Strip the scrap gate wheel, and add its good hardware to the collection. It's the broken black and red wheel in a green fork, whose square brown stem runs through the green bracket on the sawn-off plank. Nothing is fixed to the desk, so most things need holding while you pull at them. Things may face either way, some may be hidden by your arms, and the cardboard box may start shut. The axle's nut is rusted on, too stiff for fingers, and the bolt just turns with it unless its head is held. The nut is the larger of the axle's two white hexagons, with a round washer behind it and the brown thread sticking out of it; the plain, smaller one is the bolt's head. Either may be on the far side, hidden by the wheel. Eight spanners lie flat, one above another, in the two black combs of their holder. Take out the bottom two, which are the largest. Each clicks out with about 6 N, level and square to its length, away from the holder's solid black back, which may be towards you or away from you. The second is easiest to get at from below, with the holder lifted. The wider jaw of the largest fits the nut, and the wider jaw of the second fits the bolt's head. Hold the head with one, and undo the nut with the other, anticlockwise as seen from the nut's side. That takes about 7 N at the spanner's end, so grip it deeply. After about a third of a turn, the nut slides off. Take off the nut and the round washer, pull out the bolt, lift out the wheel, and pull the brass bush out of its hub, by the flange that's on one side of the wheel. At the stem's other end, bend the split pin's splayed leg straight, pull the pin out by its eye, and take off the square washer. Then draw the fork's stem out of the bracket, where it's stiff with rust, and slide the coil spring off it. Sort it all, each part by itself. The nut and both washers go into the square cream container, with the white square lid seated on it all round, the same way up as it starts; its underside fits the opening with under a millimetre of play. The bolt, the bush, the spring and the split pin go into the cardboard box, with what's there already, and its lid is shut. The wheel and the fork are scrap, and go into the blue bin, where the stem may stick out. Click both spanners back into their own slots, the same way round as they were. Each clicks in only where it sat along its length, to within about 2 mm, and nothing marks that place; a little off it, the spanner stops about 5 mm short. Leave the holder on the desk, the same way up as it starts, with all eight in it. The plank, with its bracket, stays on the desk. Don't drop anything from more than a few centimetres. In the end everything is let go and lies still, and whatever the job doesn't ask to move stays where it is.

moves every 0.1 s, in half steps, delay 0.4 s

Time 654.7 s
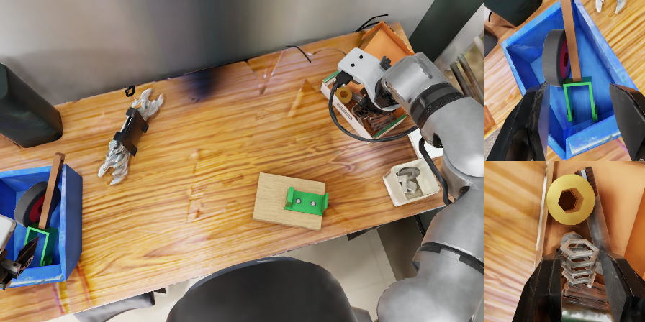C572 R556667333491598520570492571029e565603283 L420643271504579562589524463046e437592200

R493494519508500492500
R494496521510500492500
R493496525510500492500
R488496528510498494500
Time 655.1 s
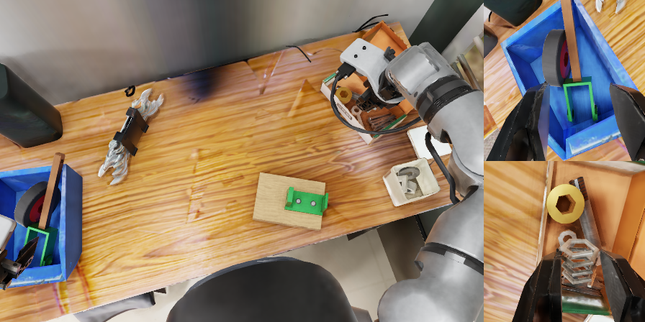C572 R555662334492597521569490571029e566600283 L420643271504579562589524463046e437592200

R491496527510498494500
R494496523510500494500
R494496521510500494500
R492496521509500496500
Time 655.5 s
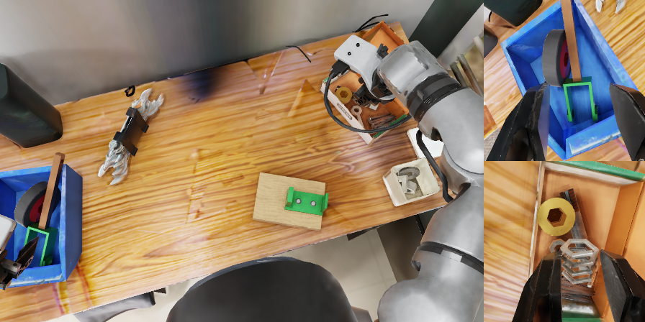C572 R554662337497597526569484571029e564601284 L420643271504579562589524463046e437592200

R492494521509498496500
R490494520507498496500
R491494518507498496500
R494494515505500497500
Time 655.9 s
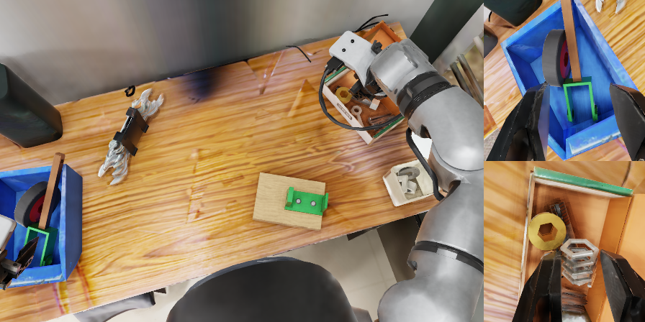C572 R554663340500595530568478570029e561602285 L420643271504579562589524463046e437592200

R496496514505500497500
R494496513505498497500
R494496515507498498500
R496496515507498496500
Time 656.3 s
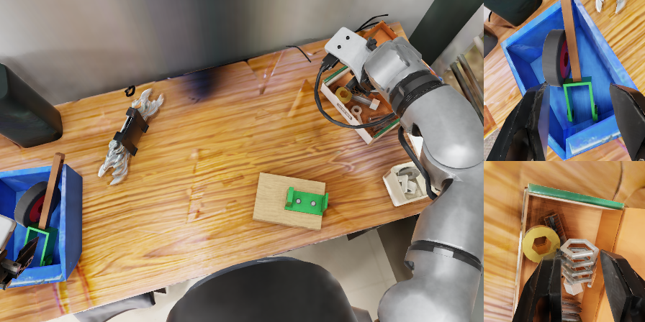C572 R553663343502594533567474570029e559603286 L420643271504579562589524463046e437592200

R494496515507498496500
R494496515505500495500
R494496515505500495500
R494496515505500495500
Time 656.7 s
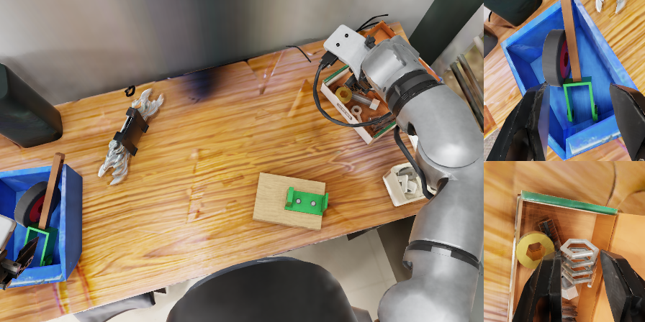C572 R553662344503594535567472569029e558603286 L420643271504579562589524463046e437592200

R499496512505498497500
R498496508
R498494506
R498496501
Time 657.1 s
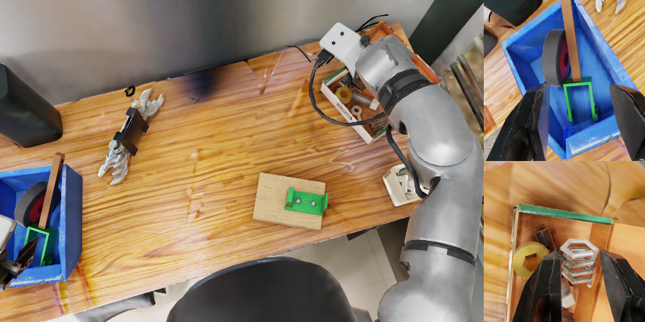C572 R552663346505593538566469568029e556604287 L420643271504579562589524463046e437592200

R499496502
R498496501
R499496502
R499496502
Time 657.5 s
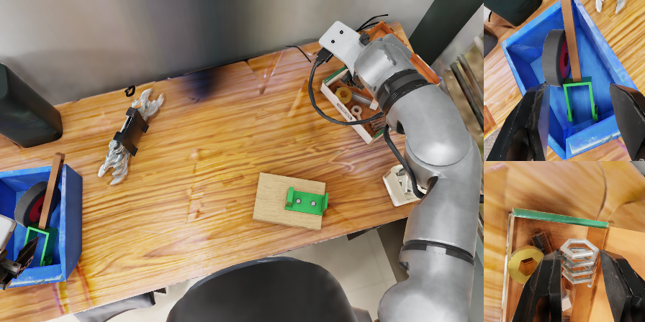C572 R552663347505592539566467568029e555604287 L420643271504579562589524463046e437592200

R499496502
R499496502
R499496502
R499496502
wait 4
R502504501501502498500
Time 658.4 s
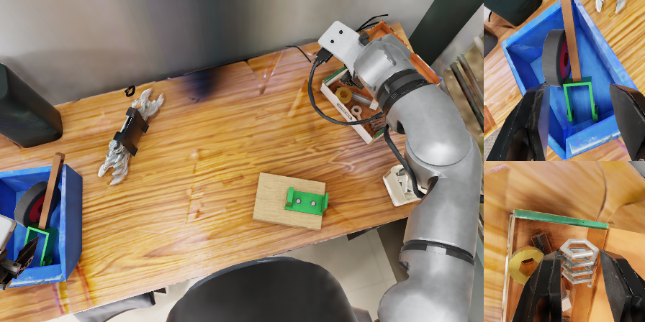C572 R552662347505592539565467568029e556604287 L420643271504579562589524463046e437592200

R504506501501504498500
R504508501
R504512501500506500500
R504514501500506500500
R502516501
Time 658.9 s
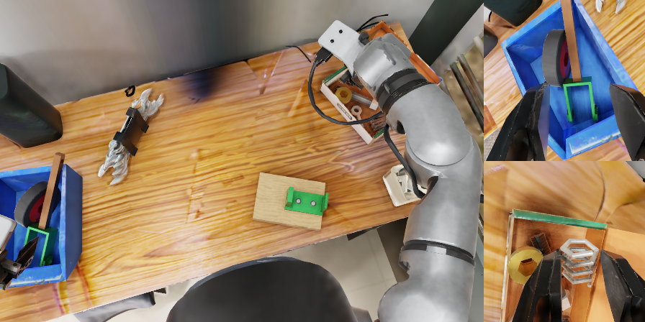C572 R552662347506592540565466568029e555604287 L420643271504579562589524463046e437592200

R502514501500504500500
R502516501500506500500
R504514499
R502512499
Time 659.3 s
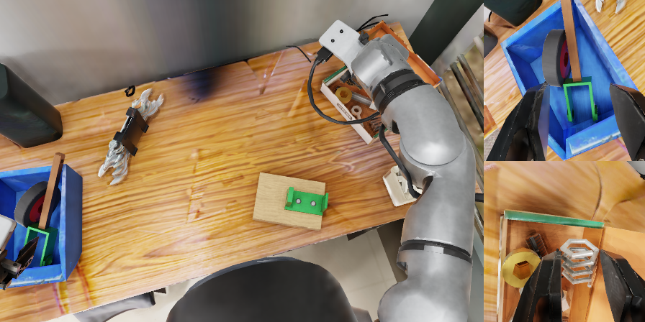C572 R553663348508591540567465566029e554605287 L420643271504579562589524463046e437592200

R502508499
R501506498
R499508498
R499508498
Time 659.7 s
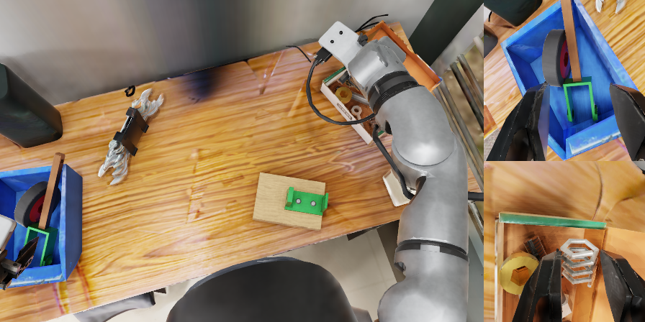C572 R553664348510591540568465564029e552606287 L420643271504579562589524463046e437592200

R499508498
R497508495
R497508495
R497508495
R501508496
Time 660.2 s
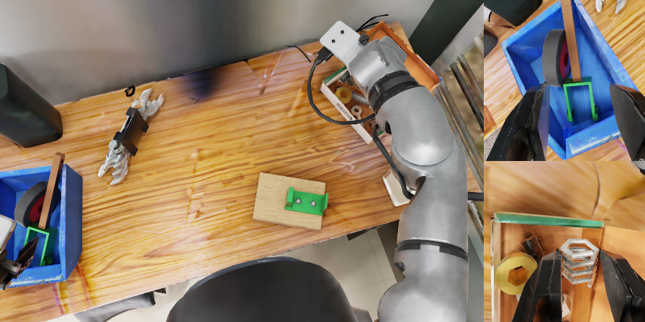C572 R553664349510591540569464563029e552606287 L420643271504579562589524463046e437592200

R501508496
R501508496
R499508496
R499508496
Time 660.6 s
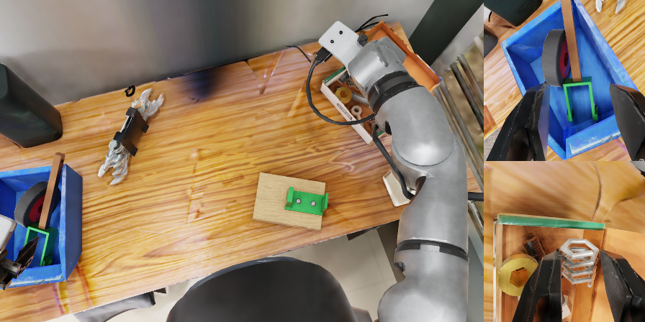C572 R553664349510591541568464564029e552606287 L420643271504579562589524463046e437592200

R499508496
R499508496
R499508496
R499506498
R498504499
hold
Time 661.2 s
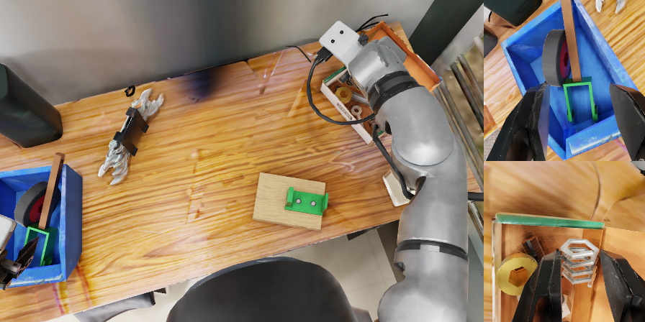C572 R553665349510591540569464563029e552606287 L420643271504579562589524463046e437592200

hold
R500500500500500500514
hold
hold
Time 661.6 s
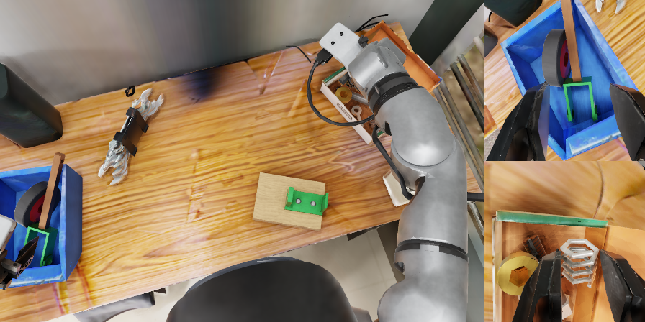C572 R553665348510591540569465564029e552607287 L420643271504579562589524463046e437592200

R501500498500500500492
R501502498500500500491
R499502498500500500494
hold
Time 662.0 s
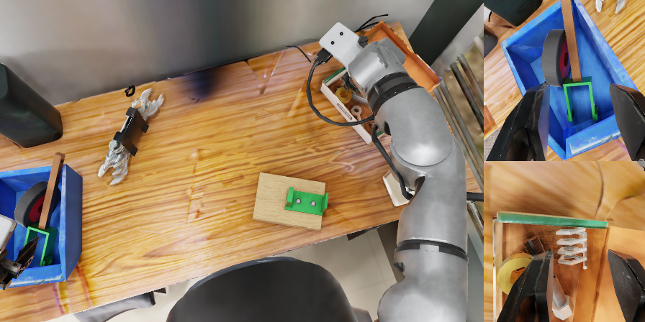C572 R553665348510591540569465564042e552607287 L420643271504579562589524463046e437592200

hold
hold
hold
hold
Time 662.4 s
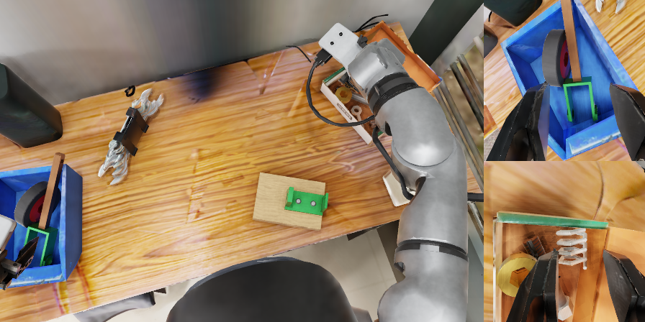C572 R553665348510591540568464564034e553607287 L420643271504579562589524463046e437592200

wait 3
R495484495503504505500
R489468487503506511500
R480470476504508518500
R468478473504506522500
R466484472508508523500
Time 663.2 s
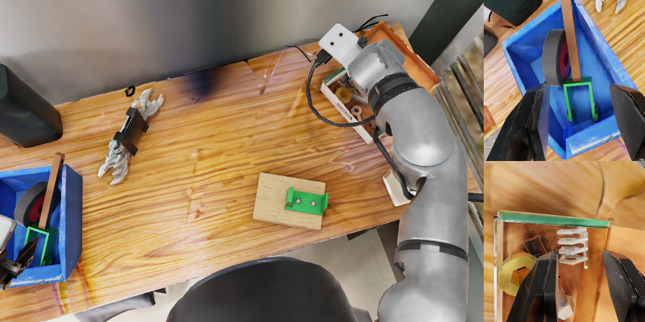C572 R553665348510591540569464563034e554606287 L420643271504579562589524463046e437592200

R468488473506508522500
R466486472508508525500
R465486474510508525500
R470486473511510528500
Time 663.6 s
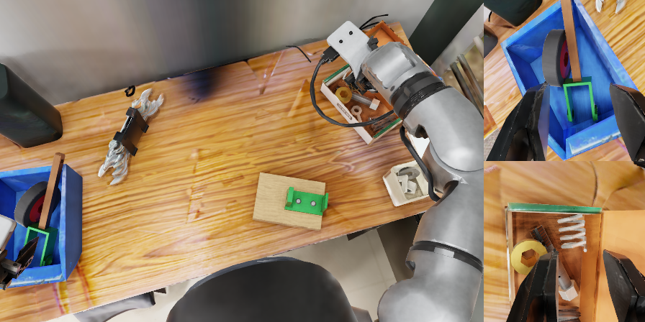C572 R554661344506590543575468557034e562603284 L420643271504579562589524463046e437592200

R466484481512508526500
R472482480514506524500
R479484478515506523500
R486484476517506523500
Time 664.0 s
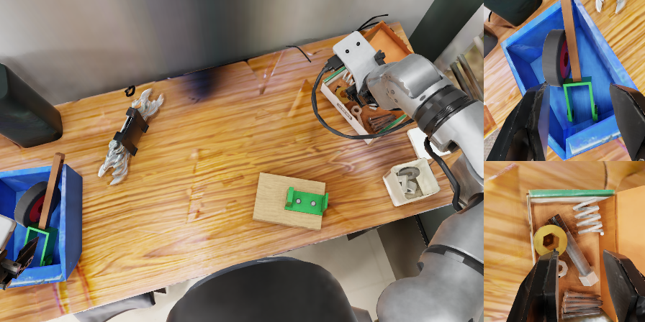C572 R552660339499589545582475551034e570603280 L420643271504579562589524463046e437592200

R481482476518504526500
R480482489515502521500
R484482490516502519500
R491484487516502517500
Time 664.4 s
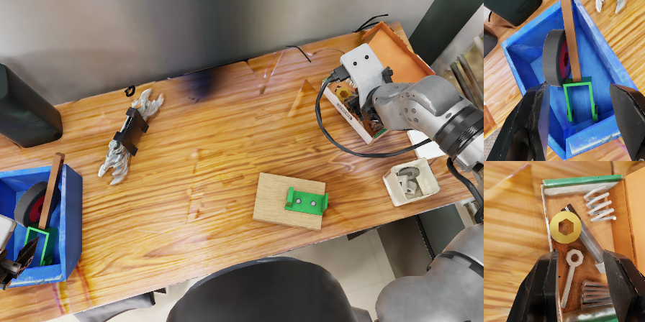C572 R552660333493586550587481545034e576603274 L420643271504579562589524463046e437592200

R504486478516502517500
R497484481520502520500
R497482481520502520500
R492484490517500515500
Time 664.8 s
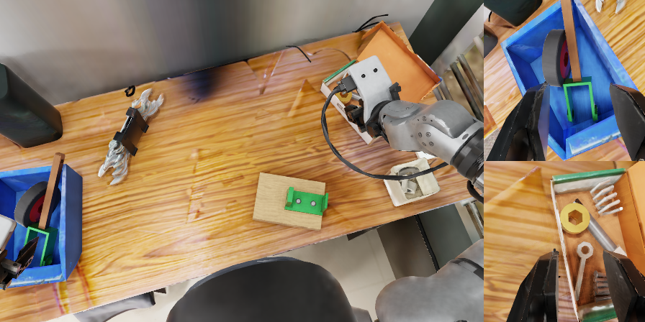C572 R552659329487582556590486541034e581601269 L420643271504579562589524463046e437592200

R499484496515498514515
R508490492513496514515
R522492487513496512510
R518490486513494512500
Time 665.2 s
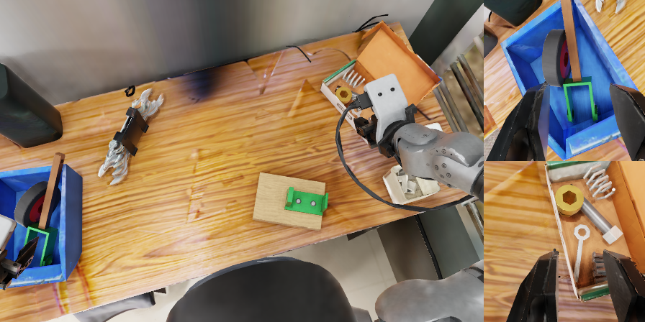C572 R554658324483576563592490537034e585598263 L420643271504579562589524463046e437592200

R520490489513496512500
R520490487513496512500
R517492490511496511500
R522492496512496509513
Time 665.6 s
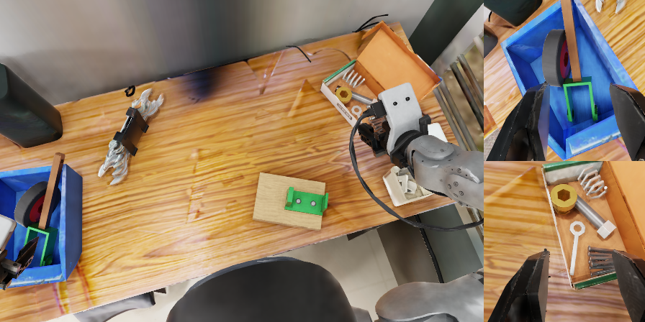C572 R558657322478570567593494537048e586595259 L420643271504579562589524463046e437592200

R529492501512498509513
R537494502511500507508
R539494502510500509500
R539494502510500509500
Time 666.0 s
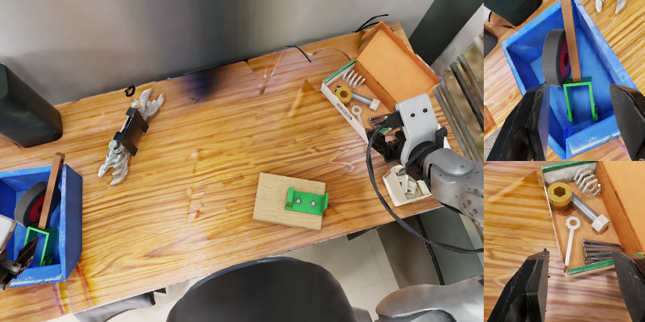C572 R561656319472565571592498539051e587593257 L420643271504579562589524463046e437592200

R537496502508500508500
R533498501508500508500
R527500501505502505500
R526500505505504503509
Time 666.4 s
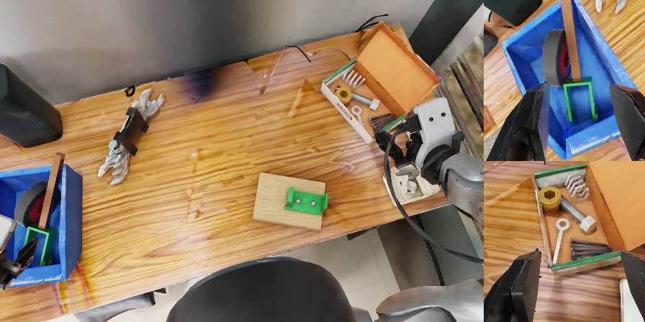C572 R566655319467559574592500540061e587594257 L420643271504579562589524463046e437592200

R523500506503504503509
R523502508501504502505
R523502508
R521502508501504502500
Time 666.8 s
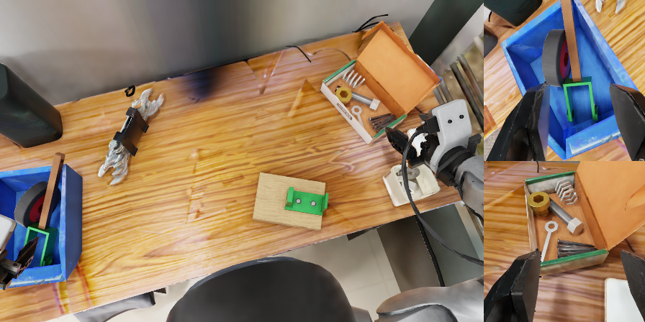C572 R570655320465554576591503541063e588595256 L420643271504579562589524463046e437592200

R519500507
R516500509
R516498509
R514498508501502502500
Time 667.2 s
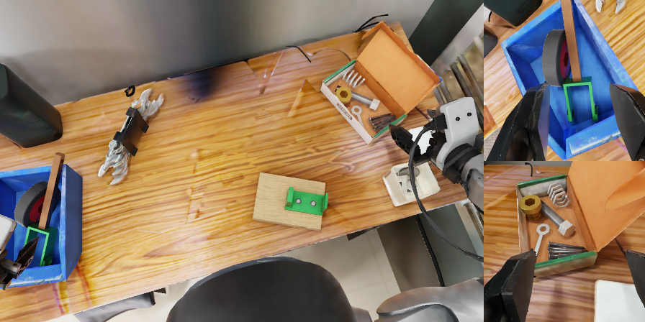C572 R573655321465553577592503540070e588597256 L420643271504579562589524463046e437592200

R514498508e505512491
R514498508503504503500e505514489
R513492512
R508486517506500502500
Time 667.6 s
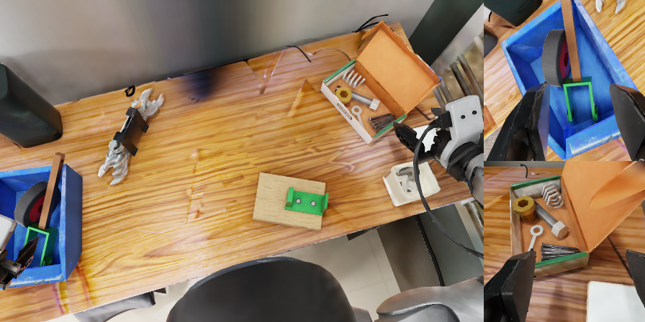C572 R575655322465552578592504539070e588598256 L420643271504579562589524463046e437592200

R512496509
R512498507502502501500
R514498508
R513498506504502501500
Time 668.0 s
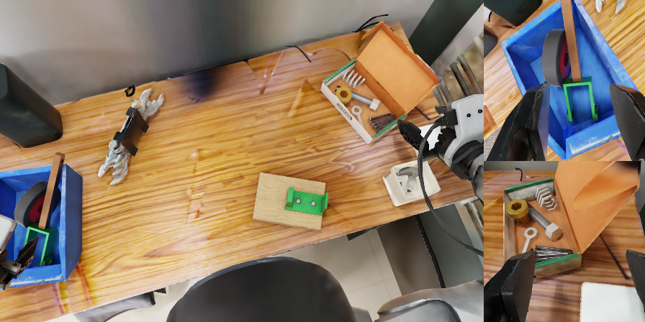C572 R577655323465550579593505537070e588600255 L420643271504579562589524463046e437592200

R511498505
R508496502
R508496502
R505496503
